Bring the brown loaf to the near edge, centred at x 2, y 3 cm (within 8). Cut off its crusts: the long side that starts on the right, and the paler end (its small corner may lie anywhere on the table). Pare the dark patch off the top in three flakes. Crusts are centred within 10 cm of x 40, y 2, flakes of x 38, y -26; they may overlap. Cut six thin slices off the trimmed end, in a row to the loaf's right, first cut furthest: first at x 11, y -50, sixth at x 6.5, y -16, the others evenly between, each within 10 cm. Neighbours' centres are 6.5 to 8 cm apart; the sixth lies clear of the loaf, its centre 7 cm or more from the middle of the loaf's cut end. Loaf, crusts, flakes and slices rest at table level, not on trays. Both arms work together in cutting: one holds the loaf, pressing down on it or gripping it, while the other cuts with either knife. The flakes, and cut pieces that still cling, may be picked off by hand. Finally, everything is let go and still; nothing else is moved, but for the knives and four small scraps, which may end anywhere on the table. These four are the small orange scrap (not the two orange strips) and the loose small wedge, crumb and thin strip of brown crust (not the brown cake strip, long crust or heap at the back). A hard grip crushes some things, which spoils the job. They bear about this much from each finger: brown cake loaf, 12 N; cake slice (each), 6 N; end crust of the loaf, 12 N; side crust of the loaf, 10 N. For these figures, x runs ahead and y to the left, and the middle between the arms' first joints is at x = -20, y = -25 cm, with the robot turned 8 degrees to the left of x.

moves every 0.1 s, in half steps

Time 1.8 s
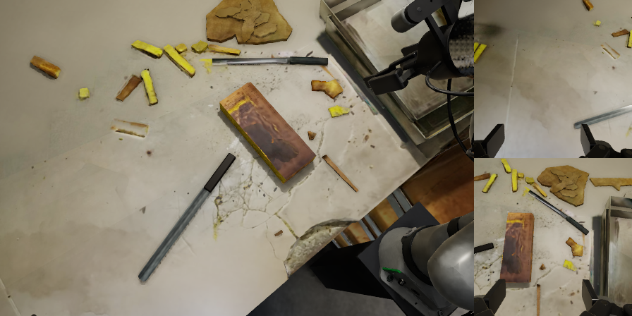C572 R565641337475590537580498560090e639594207 L419638228471588539579499561090e522594118

R499514502499490497460 L514518519496508499461
R497530505499480494460 L529538536493518500461
R496544507498470492460 L543554555490526501461
R494536508500476493473 L536544551492522502478
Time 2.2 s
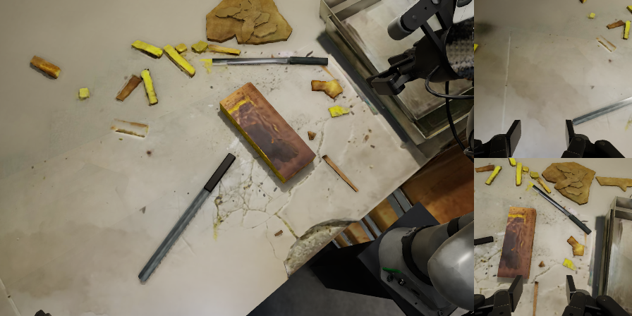C572 R565645336474591534575496566052e639593208 L423643232474589538583501555054e520593117

R491538511500472493489 L538546554492522502494
R489542512501468491500 L539548557492524502500
R488544514502466489500 L540550558492526502500
R488550514501464488500 L546556564490528501500
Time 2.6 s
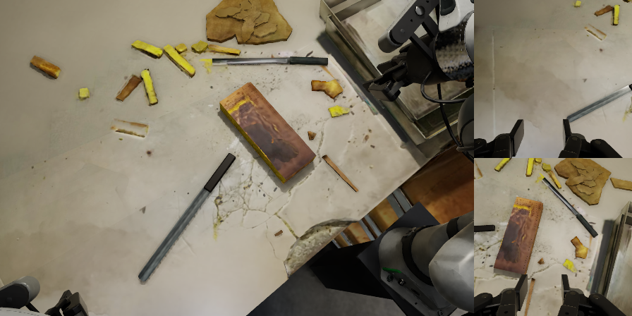C572 R564651337473592530564494577044e641590212 L428650239478591536589504546050e514588119

R488552514501462488500 L549558567488530499500
R490550515501462488500 L548556566488530499500
R490552515501462488500 L548558568491530499500
R489552517501462488500 L550558569491530499500
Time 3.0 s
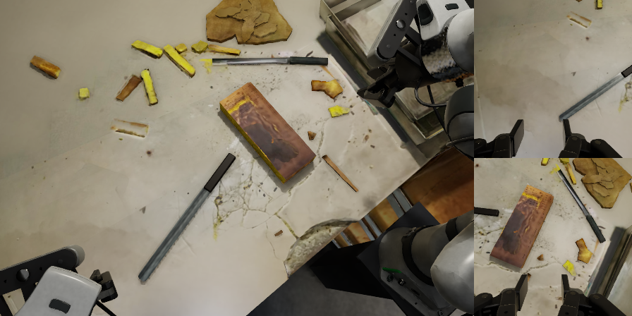C572 R564659338473593524549491587044e642587219 L435659247482593533594507532050e506582123

R490550515501462488500 L549556567491528499500
R490552515501462488500 L549558567489528498500
R490552515501462488500 L550558569489530498500
R490552515502462489500 L548554568489528498500
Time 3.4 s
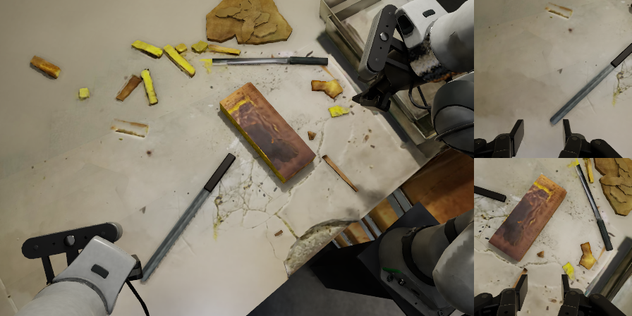C572 R563667339474595519531489594044e642582226 L442668255486595529598509519050e499576131

R490552515501462488500 L547552573489530498500
R492554516501462488500 L548552576489530498500
R492552516501464488500 L546550574489528498500
R491552518502462487500 L546552574488528497500
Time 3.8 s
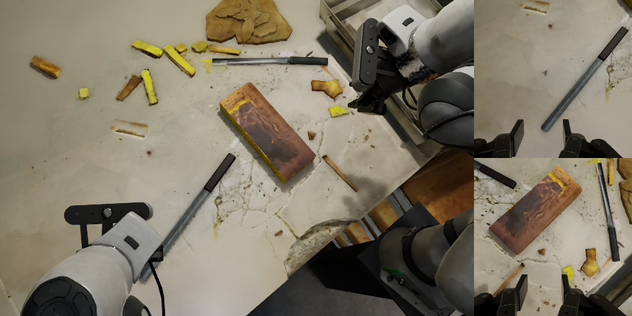C572 R562674340475596515516489598044e641579233 L448676263489596526599509506050e493571141

R491552518502462487500 L547554577488528497500
R492550519502462487500 L545552576489528498500
R493548522502462487500 L547554577491528496500
R492548523502462487500 L550556577489530498500
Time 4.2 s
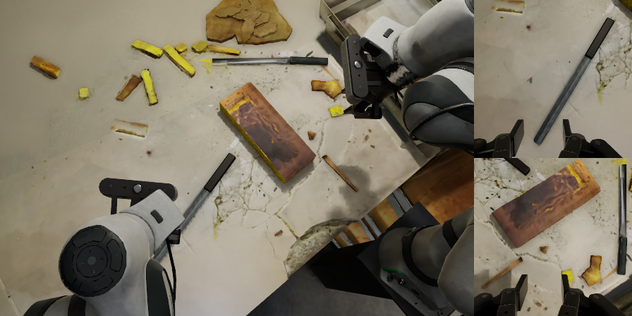C572 R561683340478597510494489599044e638575241 L455686272493598520599509490050e488567157

R492546526502464487500 L548554576491528496500
R492548526502462487500 L550554577488528497500
R492548526502462487500 L549556578488528497500
R494548527502462487500 L548554576489528498500
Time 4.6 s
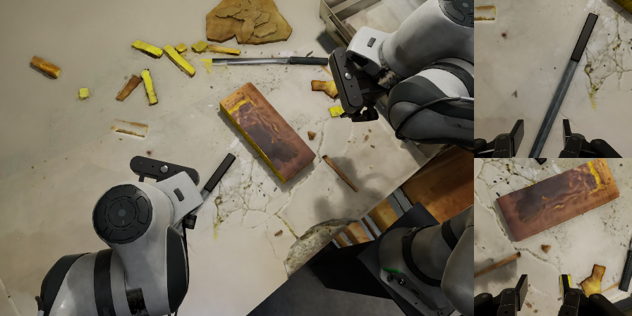C572 R560690341481598506476489596044e633572250 L462694281496599515597508476050e484567172

R494548527502462487500 L548556576489528498500
R494550527503462485500 L550558577489528498500
R494548527503464485500 L546556574489528498500
R494550527503462485500 L545556576489528498500
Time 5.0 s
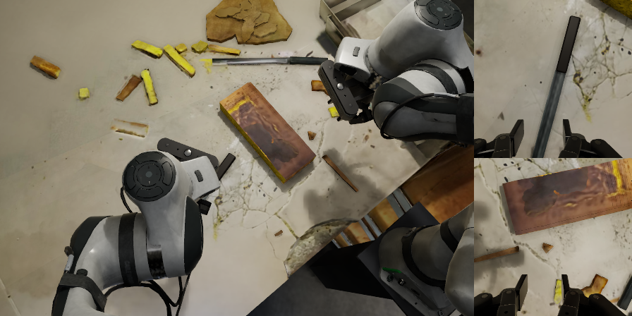C572 R560697342486599503458491591044e627569258 L469703289498600509593505463050e482569187

R494552527501462484500 L545558576488530499500
R495550528503462485500 L543556572488528499500
R495550528502464487500 L541556568487528501500
R494546527502466487500 L537550563487528501500
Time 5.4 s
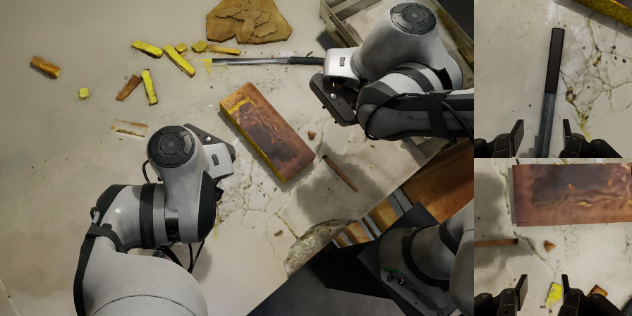C572 R559704344491600501444493583044e620568264 L475711297500600505588502452050e481574199

R493540524501472488500 L530542556489524502500
R490532522501476491500 L525534548492522502500
R489524519499482494500 L518524538493518503500
R491524518499482494500 L509512526496512502500
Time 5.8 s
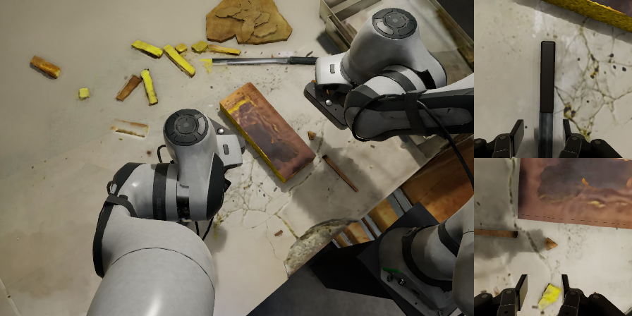C572 R559710345496600501432497574044e612568270 L480718304501600501583500444050e480579209

R491522518501482496500 L502502516496508502500
R489522517501484496500 L499496509498506503500
R490522515499486497500 L498492506498506503500
R490522515499486497500 L497492505498506503500
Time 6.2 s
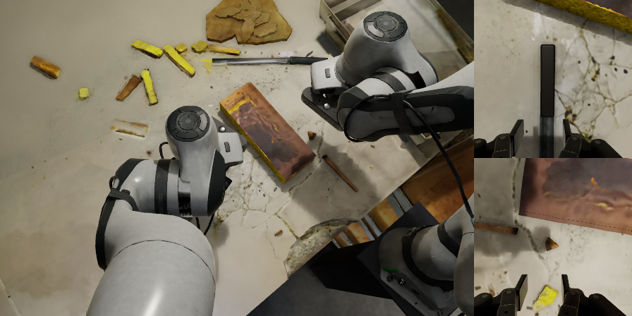C572 R559713346498600500427498569044e608568272 L480718305501600500582500443050e480580211

R492522516499486497500 L498492503
R492522516501486496500 L499494504
R490516515499490497500 L501496503
R491510513499494497500
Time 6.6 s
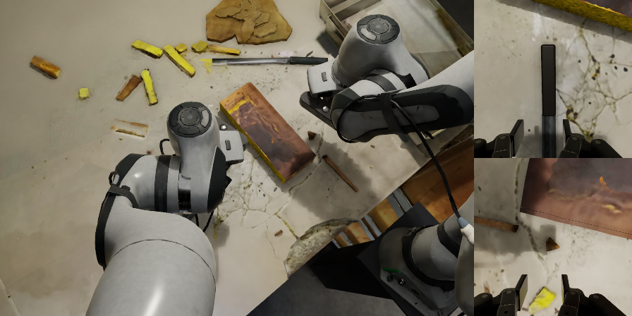C572 R559716346500600500423500564044e603568274 L480717306500600500581500441050e480580211

R491504513
R492502512
R492500509
R492500509
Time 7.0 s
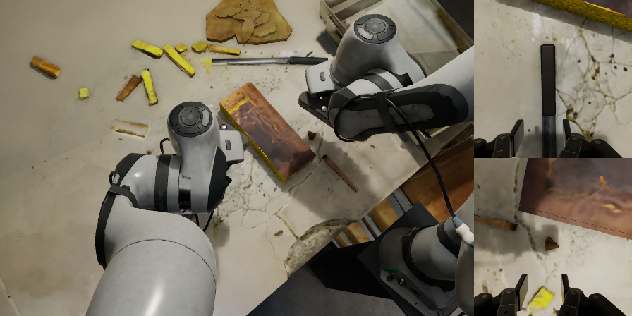C572 R559716347501600500422501563044e602568274 L480717306499600499580500441050e480580211

R493500507
R497502505
hold
hold
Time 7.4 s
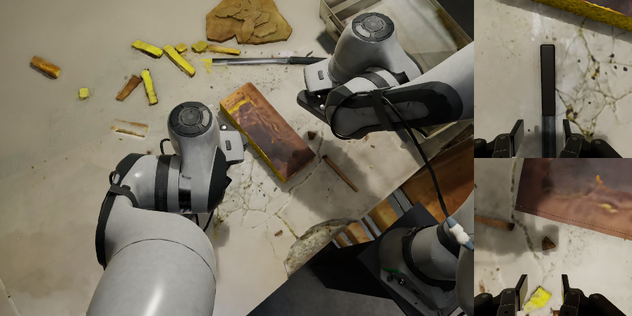C572 R558716348501600500422501562044e600569275 L480717306499600499580500441050e480580211

hold
hold
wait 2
R491522489501488503500 L515516520
R480546479501478503500 L531532540
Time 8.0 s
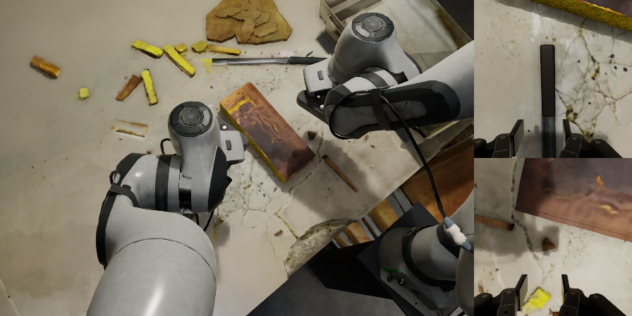C572 R557717348499600500420500560044e598569275 L481718306499600499580500440050e480581212

R474570471500468500500 L548548558
R476588464502464497500 L556558571500496500500
R484582470502472494500 L556564574500494500500
R495572479502482494500 L554566574500492500500
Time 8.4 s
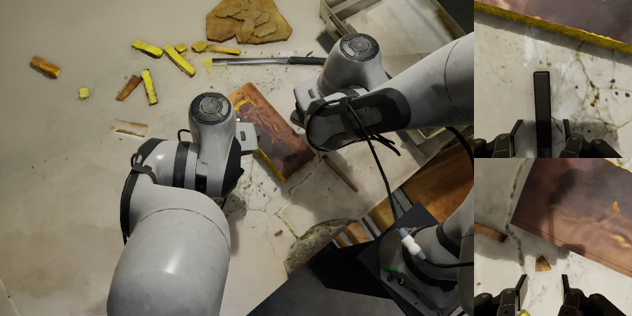C572 R552725344498600499412499548044e588571278 L488724313500600499579500439050e482586219

R502556489503492495500 L534558557502494501500
R504542498 L519550539502494501500
R505534503 L506542523502494501500
R504532505 L497536515503494499500
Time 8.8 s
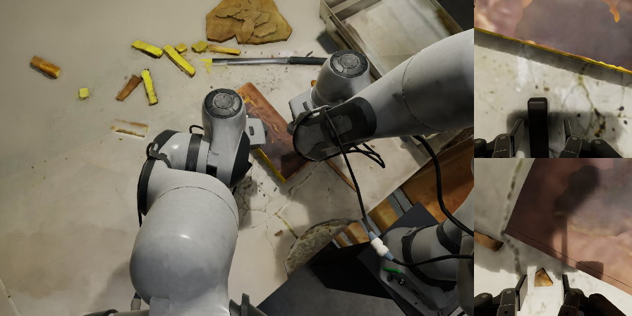C572 R552733342501600500411500545044e579574280 L493733319500600498580499440050e483594227

R506522506 L495522511504494501500
R506514506 L496512509504494501500
R504508505 L494502508503494502500
R502502504 L494498508503494502500
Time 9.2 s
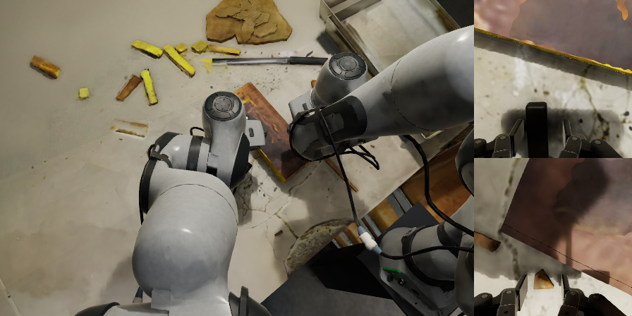C572 R553736342501600501411501545044e576576282 L493736319500600498580499440050e483596228

R501500503499500502468 L494498508503494502460
R502500501499500502468 L496498507503494502460
R502500501499500502470 L497500505502496501460
R500500500500500500487 L498500503502498501467
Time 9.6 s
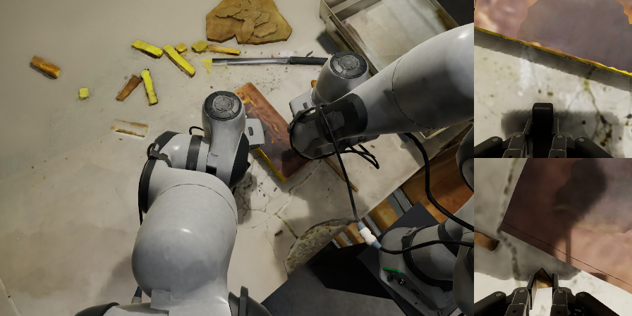C572 R553736343500600500411500545022e577576282 L492736320500600499581500441025e483596228

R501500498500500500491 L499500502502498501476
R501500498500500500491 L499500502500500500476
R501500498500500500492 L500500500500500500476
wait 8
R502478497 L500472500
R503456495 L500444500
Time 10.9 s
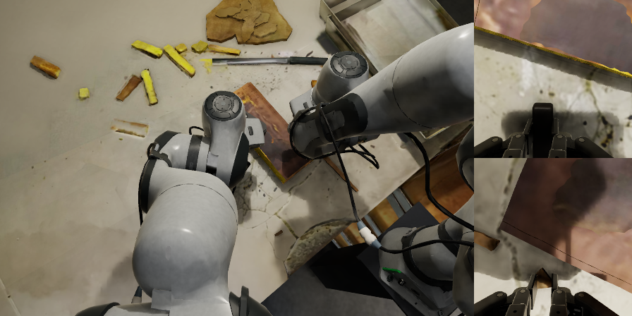C572 R553736343501600501410500544020e577576282 L492735321499600500581500442025e483595228

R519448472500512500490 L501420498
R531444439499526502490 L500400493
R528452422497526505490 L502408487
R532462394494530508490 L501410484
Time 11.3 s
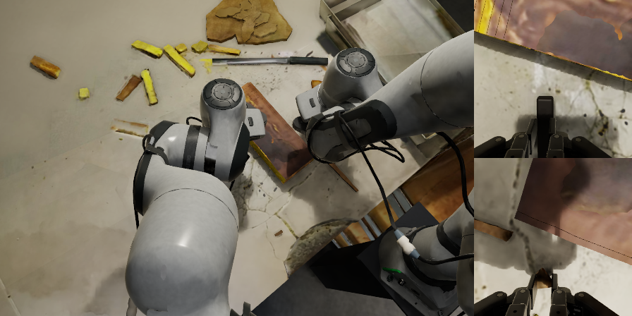C572 R558732344504600503414502552020e583573280 L491726323498600501581502442019e483592225

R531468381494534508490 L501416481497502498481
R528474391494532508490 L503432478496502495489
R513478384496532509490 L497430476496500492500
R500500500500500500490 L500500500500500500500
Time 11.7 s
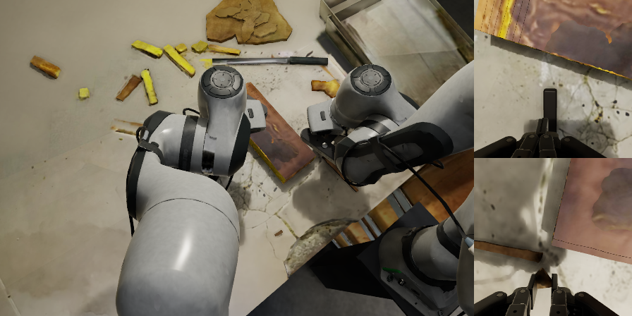C572 R563730331504600501424502565020e596569276 L490716323497600501582503442001e483588221

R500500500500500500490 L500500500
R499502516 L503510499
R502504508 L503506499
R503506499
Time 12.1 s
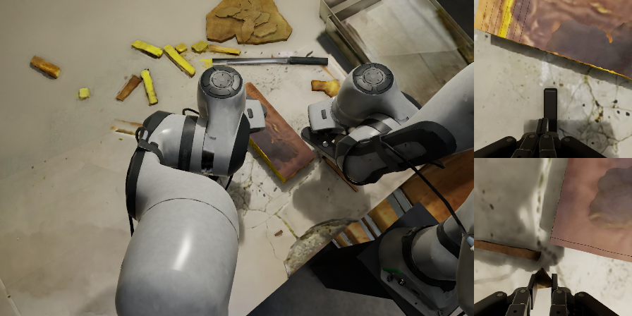C572 R563729332503600502424501565020e596569276 L490716323497600501582503442001e483588221

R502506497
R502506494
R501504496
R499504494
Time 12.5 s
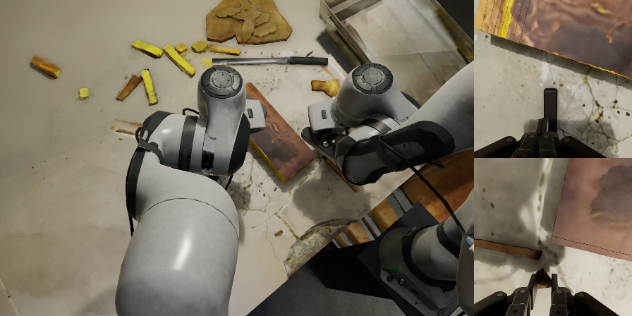C572 R563729332504600502424502565020e596569276 L490716323497600501582503442001e483588221

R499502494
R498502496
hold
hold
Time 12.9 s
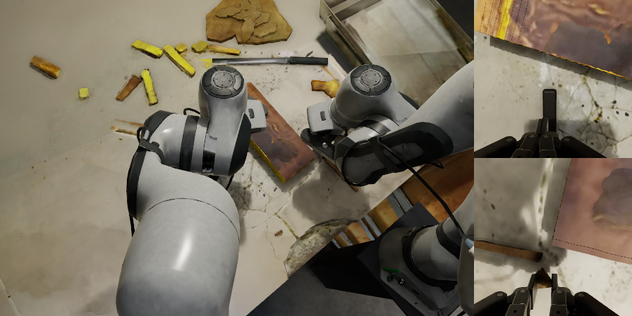C572 R563730332504600501423502564020e595569276 L491716323497600501581503442001e483588221

hold
hold
R498496474499510502490 L500512500498498499540
R496494449499520504490 L503524499498498496540
